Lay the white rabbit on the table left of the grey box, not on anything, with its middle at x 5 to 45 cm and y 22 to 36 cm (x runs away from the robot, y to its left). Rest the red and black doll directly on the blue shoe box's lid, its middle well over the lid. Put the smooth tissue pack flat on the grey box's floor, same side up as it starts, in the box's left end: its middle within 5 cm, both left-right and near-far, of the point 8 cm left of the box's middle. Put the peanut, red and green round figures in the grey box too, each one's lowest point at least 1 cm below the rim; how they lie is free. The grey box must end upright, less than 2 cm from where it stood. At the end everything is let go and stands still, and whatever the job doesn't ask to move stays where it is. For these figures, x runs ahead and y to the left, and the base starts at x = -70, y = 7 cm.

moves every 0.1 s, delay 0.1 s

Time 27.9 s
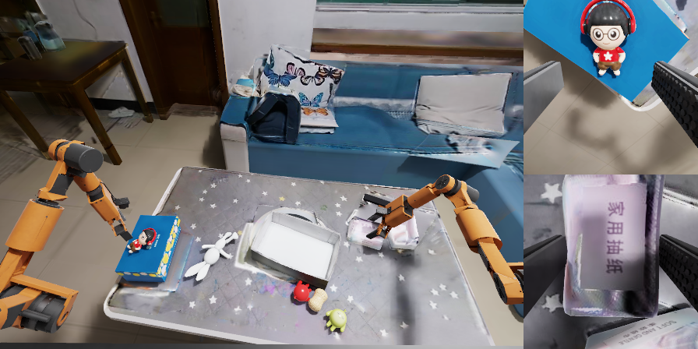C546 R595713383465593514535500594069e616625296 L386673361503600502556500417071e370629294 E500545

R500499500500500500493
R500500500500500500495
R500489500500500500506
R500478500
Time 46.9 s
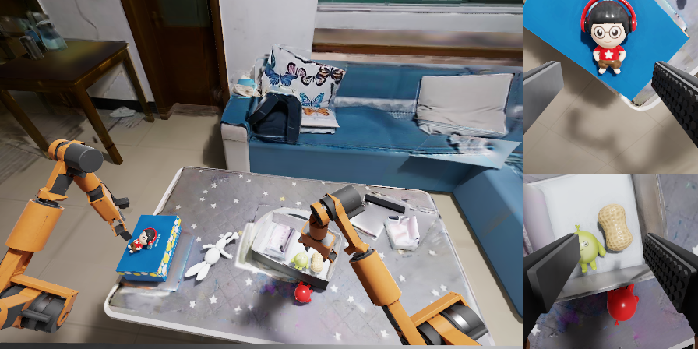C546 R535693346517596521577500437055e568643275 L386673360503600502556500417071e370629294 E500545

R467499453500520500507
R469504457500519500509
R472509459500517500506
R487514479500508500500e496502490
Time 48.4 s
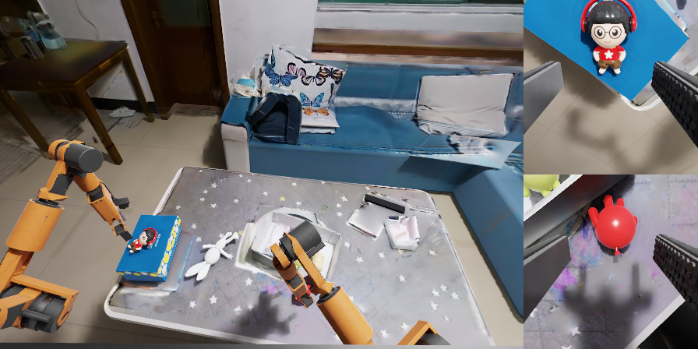C546 R521704324522596515554501416067e556646262 L386673360503600502556500417071e370629294 E500545

R507528502500497500500e516504502
R505520503e512502506
R505516503
R503514502
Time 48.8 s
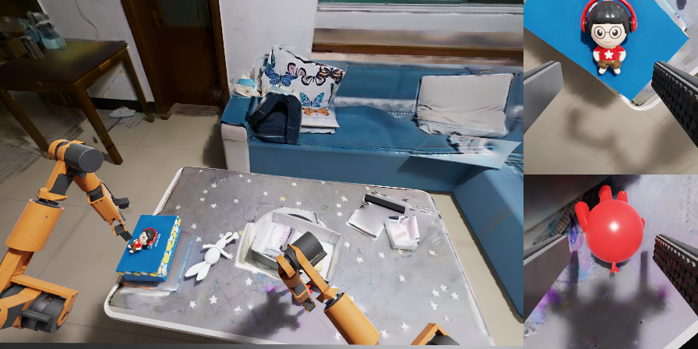C546 R523715325521597515557501418067e562648261 L386673360503600502556500417071e370629294 E500545

R502508501500500500494
R501502500500500500494
R500500500500500500489
R500500500500500500489e503499505
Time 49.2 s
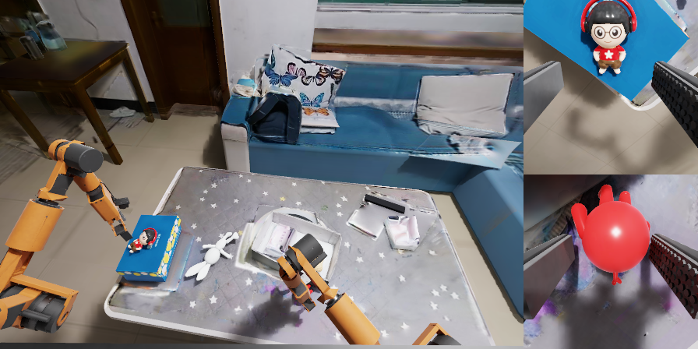C546 R524718326521597516557501418058e563648261 L386673360503600502556500417071e370629294 E500545

R500500500500500500489e503499505
R501500501500500499489
R500500500500500500489
R500500500500500500490
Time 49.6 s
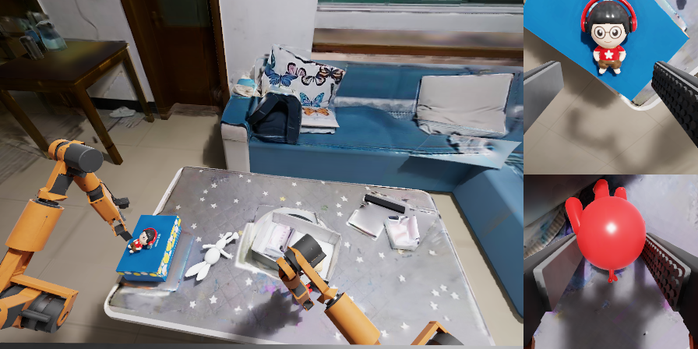C546 R524718325521597515557501418049e563648262 L386673360503600502556500417071e370629294 E500545

R500500500499500500494
R499499500500500500494
R500500500500500500494
R501500500500500500504
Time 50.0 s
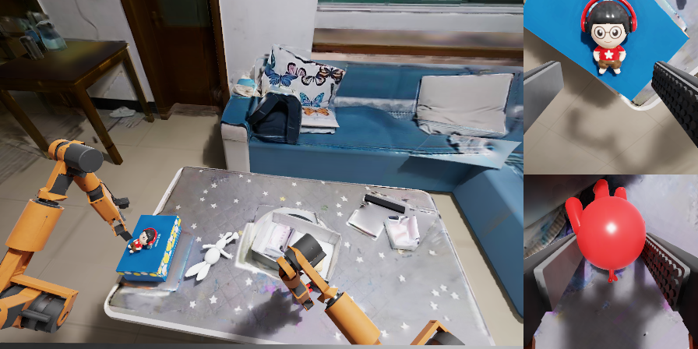C546 R524718325521597515557501418049e563648262 L386673360503600502556500417071e370629294 E500545

R500490500
R500481500
R500464500
R500450501
R503454517500493500500
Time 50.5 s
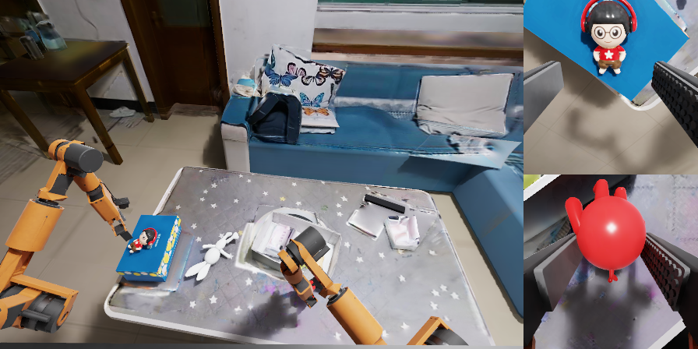C546 R525707325522596515557499418049e564647265 L386673360503600502556500417071e370629294 E500545

R506462533500486500500
R509479547500482500500
R510493556501479500500
R512499557501479500500
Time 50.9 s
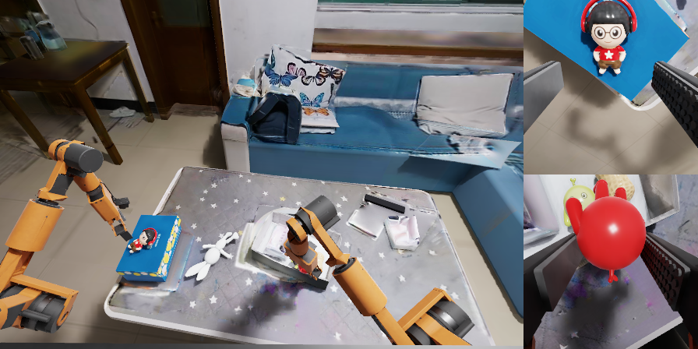C546 R527694340517597520575500434049e566642278 L386673361503600502556500417071e370629294 E500545

R512499558500478500500
R511506555500479500500
R510513550500482500500
R506526531501489500500
